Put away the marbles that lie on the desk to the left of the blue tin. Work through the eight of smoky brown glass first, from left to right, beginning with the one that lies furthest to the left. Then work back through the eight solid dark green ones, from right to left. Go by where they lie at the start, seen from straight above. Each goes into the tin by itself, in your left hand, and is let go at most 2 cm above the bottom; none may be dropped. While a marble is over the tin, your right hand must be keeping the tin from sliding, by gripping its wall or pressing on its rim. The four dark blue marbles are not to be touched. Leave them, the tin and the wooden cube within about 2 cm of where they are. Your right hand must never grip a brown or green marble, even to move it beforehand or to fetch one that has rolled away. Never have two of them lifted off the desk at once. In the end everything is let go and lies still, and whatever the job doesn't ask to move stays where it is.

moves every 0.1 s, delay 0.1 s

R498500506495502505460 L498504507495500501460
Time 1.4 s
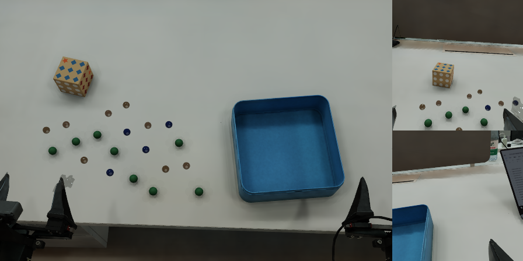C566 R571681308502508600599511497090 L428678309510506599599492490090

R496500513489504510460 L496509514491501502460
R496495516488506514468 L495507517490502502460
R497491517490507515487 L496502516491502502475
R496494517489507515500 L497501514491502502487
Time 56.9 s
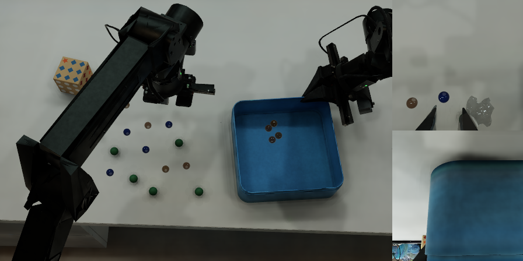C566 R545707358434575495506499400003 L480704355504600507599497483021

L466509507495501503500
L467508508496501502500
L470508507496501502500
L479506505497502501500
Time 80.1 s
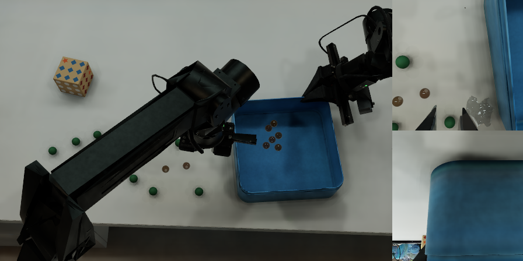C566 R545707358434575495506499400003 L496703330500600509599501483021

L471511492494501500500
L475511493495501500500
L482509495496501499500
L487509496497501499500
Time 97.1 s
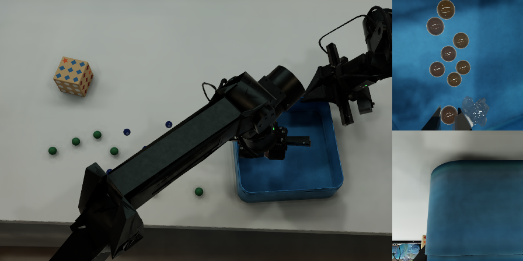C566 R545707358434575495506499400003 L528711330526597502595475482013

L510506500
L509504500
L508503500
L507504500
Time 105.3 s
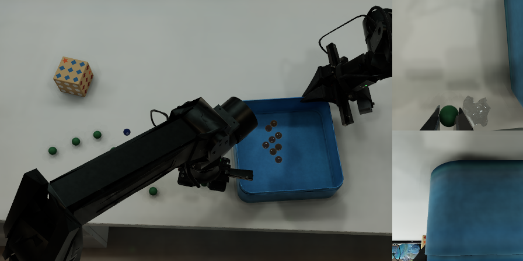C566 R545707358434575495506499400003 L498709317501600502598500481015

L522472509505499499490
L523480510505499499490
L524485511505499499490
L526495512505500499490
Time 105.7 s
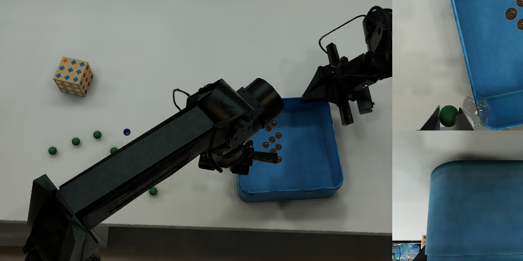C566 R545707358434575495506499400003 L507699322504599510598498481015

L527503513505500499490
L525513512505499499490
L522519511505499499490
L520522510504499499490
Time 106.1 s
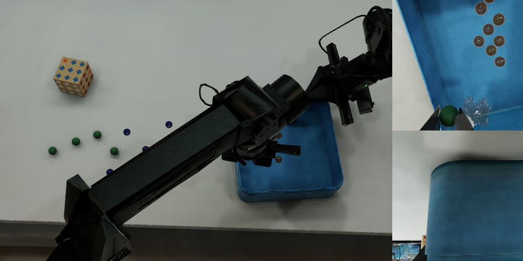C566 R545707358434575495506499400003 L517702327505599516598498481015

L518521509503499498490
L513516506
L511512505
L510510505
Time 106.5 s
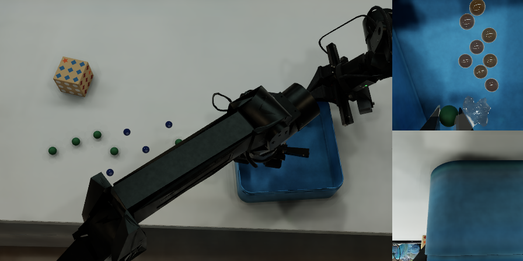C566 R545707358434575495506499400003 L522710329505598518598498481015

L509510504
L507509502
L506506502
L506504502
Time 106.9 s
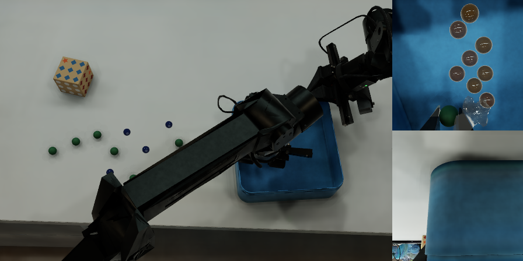C566 R545707358434575495506499400003 L524714331506598518598498482015

L506505502
L505506501
L504505501
L504502500
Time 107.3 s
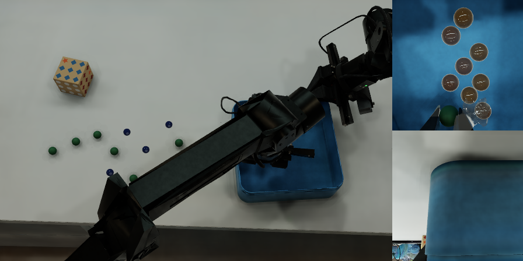C566 R545707358434575495506499400003 L526716332506598518598498482015

L503499500
L501498499
hold
hold
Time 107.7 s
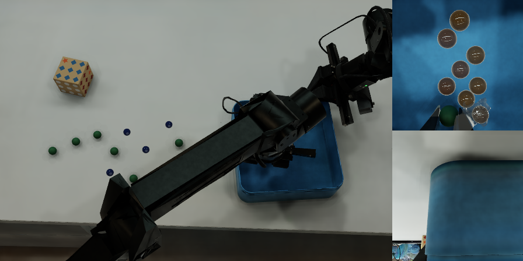C566 R545707358434575495506499400003 L526717332506598519598497482015

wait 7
L501499500501500500514
L501499500501500500508
L501499500501501500505
hold
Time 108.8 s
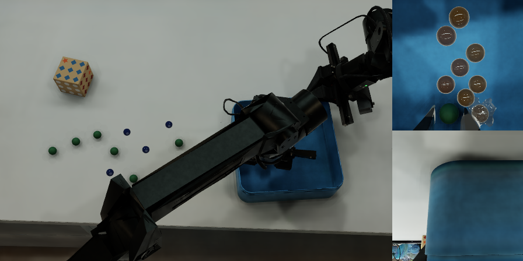C566 R545707358434575495506499400003 L527717331506598519598498482023

hold
hold
hold
L496488501500500499500
L493476502
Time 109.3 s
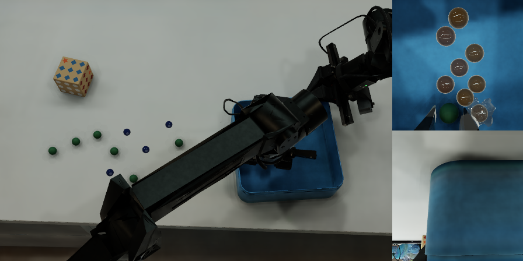C566 R545707358434575495506499400003 L527716331506598519598498482023

L485464504
L478461503499500499500
L472468502496500500500
L471475504494501501500
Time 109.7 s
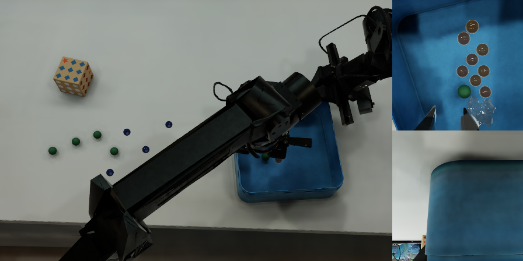C566 R545707358434575495506499400003 L521703333508598521598496482023

L468492503492501503500
L465504502492501504500
L467513502491501504500
L472513505492501502500
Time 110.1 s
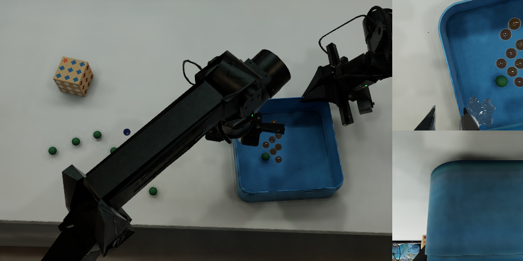C566 R545707358434575495506499400003 L508700335503599513599499483023

L473515505492501502500
L472517504493501502500
L473516504494501501500
L477513504495501500500
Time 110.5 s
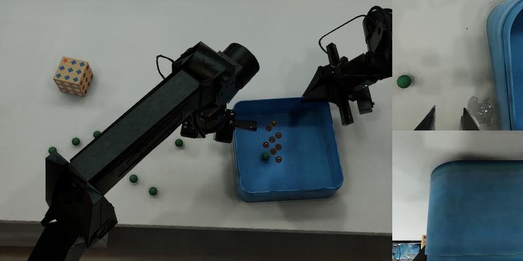C566 R545707358434575495506499400003 L497705337499600504599501483023

L483510503496501500500
L487508502
L489507501
L490506501
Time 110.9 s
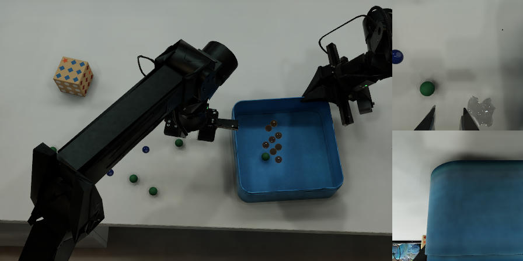C566 R545707358434575495506499400003 L490709339498600500598502482023

L491506501
L493505501
L494504500498500499500
L495504500
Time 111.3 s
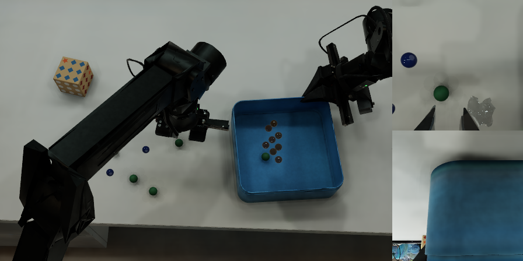C566 R545707358434575495506499400003 L486711339498600501598502482023

L494504500
L495504500
L498502499
L500501498
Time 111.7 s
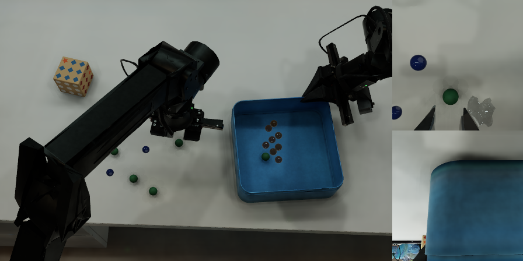C566 R545707358434575495506499400003 L484712340498600500598502483023

L501501498
L501501498
L501501498
L501501498
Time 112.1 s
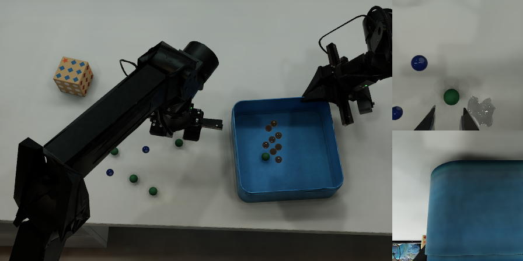C566 R545707358434575495506499400003 L484712340498600500598502482023

L501501498
L500501499
hold
hold
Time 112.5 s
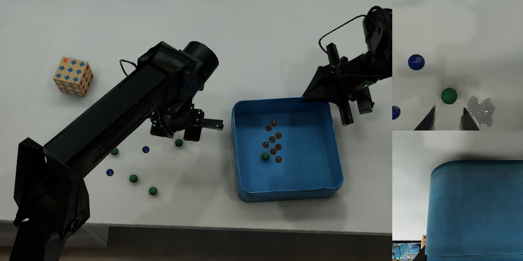C566 R545707358434575495506499400003 L484712340499600499598501482023

L499507499499500500510
L500511499499500500510
L500512500500500500506
L500510501
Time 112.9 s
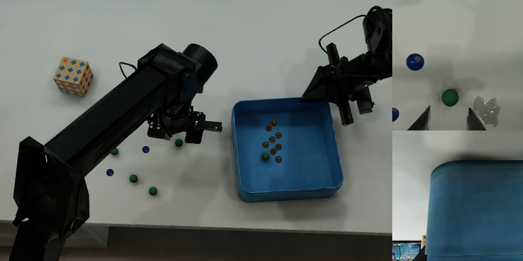C566 R545707358434575495506499400003 L484714339499600498598501482031

L500510501
L500509502
L500509502
L500508501
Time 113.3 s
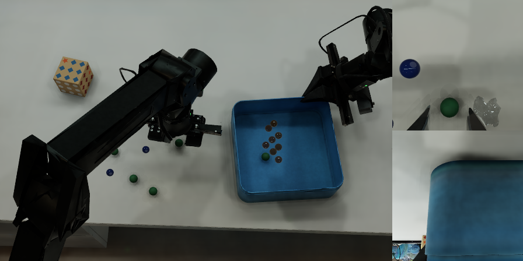C566 R545707358434575495506499400003 L484717339499600498598500482032

L501506501
L501503501
L500502501
L500503501
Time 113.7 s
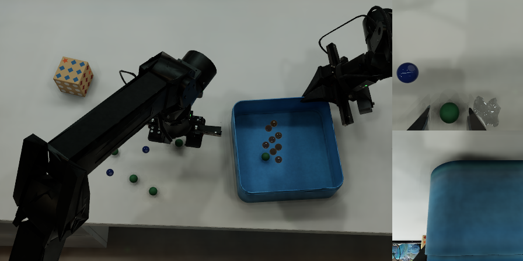C566 R545707358434575495506499400003 L484718339499600499598500482032

L500503501
L500502500
hold
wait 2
L500500500500500500469
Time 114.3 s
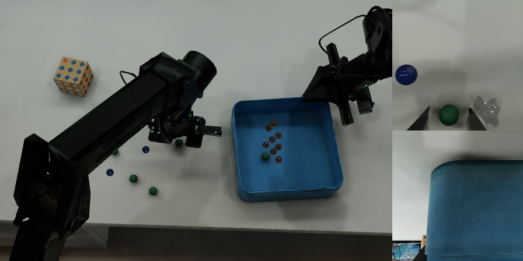C566 R545707358434575495506499400003 L484718339499600499598500482032

L500501500500500500469
L500500500500500500482
L500500500500500500486
L500500500500500500486
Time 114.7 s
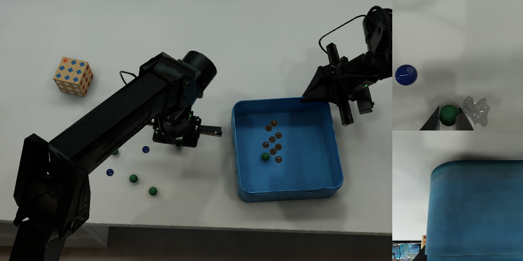C566 R545707358434575495506499400003 L484718339499600499598500482015

L500500500500500500486
L503487500
L506474499
L516464495502500499490
L524462491504500499490
L529468490505500498490
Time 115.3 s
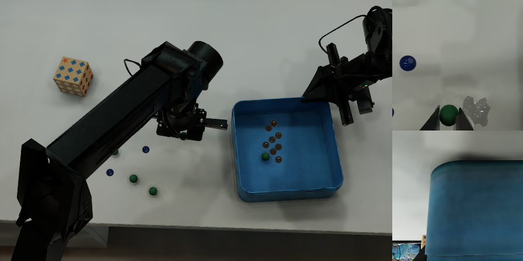C566 R545707358434575495506499400003 L488709339501600501598500481015

L529474491506499498490
L529483492506498498490
L531489492506498498490
L534495491506499497490
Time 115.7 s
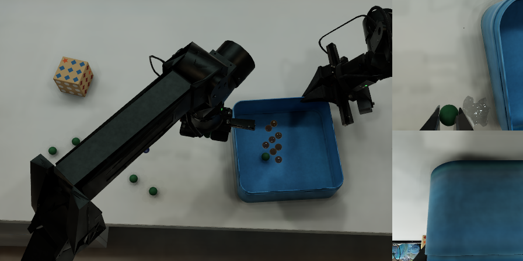C566 R545707358434575495506499400003 L500701336504600509598498481015

L535497492507499497490
L536497494508499496490
L537497494508498496490
L536499494508498496490
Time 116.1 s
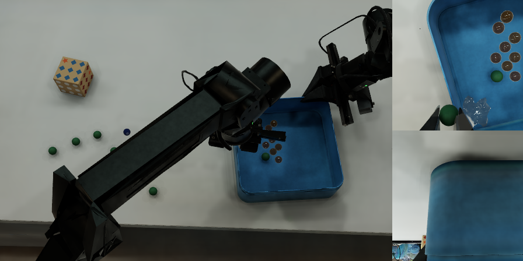C566 R545707358434575495506499400003 L513700332507598517598496480015

L536501495508498496490
L535506495507498497490
L534510495506498497490
L528517496505499498490
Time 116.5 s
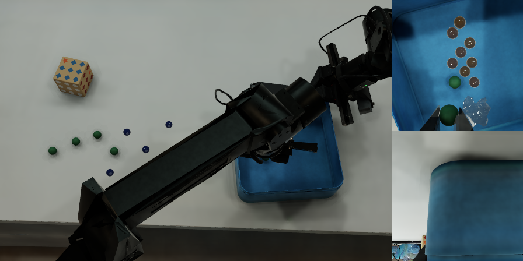C566 R545707358434575495506499400003 L526702330511596525598494480015

L523518497504499498490
L516513500503498498490
L512511501502498498490
L510509501
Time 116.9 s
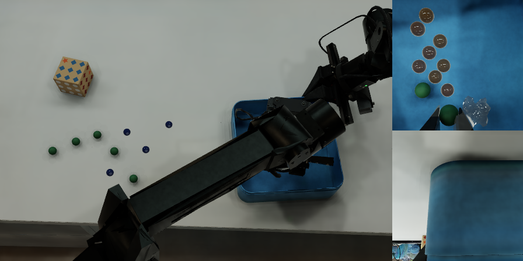C566 R545707358434575495506499400003 L533710328512596527598494480015

L510508501
L509507500
L507505500
L506504500
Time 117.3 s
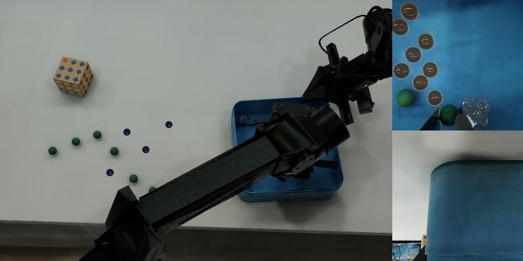C566 R545707358434575495506499400003 L536714327512595528598493480015

L506503501
L506504501
L506504500
L504501501
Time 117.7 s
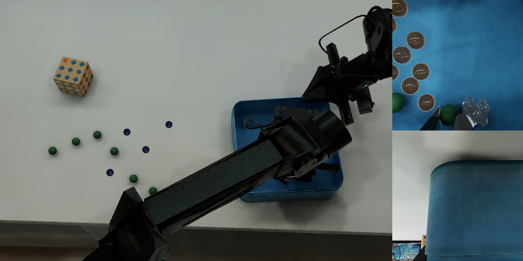C566 R545707358434575495506499400003 L537717327512595528598493480015

L503498501
L502496502
L502496502
L502496501
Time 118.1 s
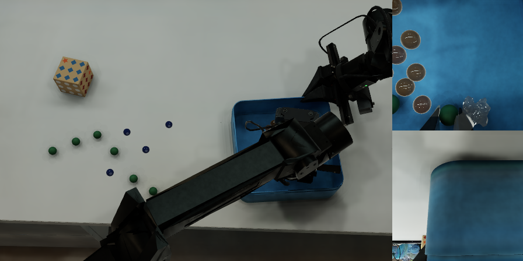C566 R545707358434575495506499400003 L538717327512595528598493480015

hold
hold
hold
hold
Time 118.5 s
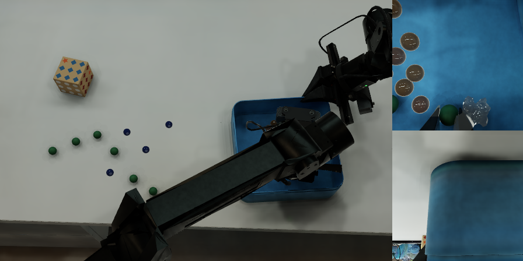C566 R545707358434575495506499400003 L538717327513595529598493481015

hold
L500500501500500500514
L500500500500500500508
L500500500500500500505
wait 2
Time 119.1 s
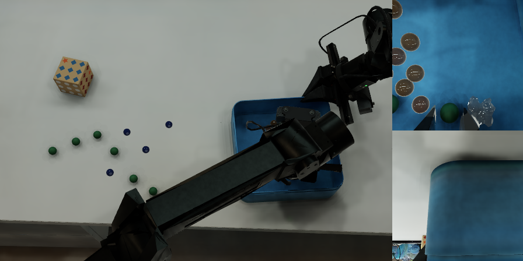C566 R545707358434575495506499400003 L538716327513595529598493481023

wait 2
L495488499
L489477498
L479465497499500501500
L473458497499500500500
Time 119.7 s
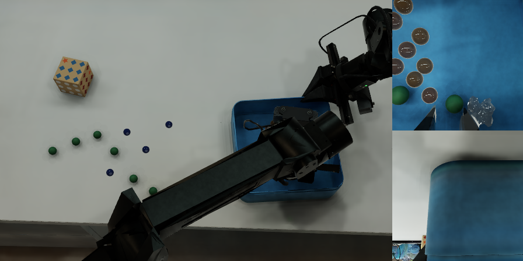C566 R545707358434575495506499400003 L536713326511595528598494481023

L469465495497501501500
L469472494495501501500
L469481493494501502500
L467487491494501502500
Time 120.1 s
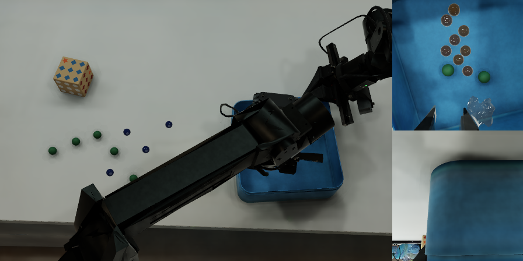C566 R545707358434575495506499400003 L525700325510596526598495482023

L466495491494501502500
L467500492494501501500
L469505494494501501500
L469507494493502501500
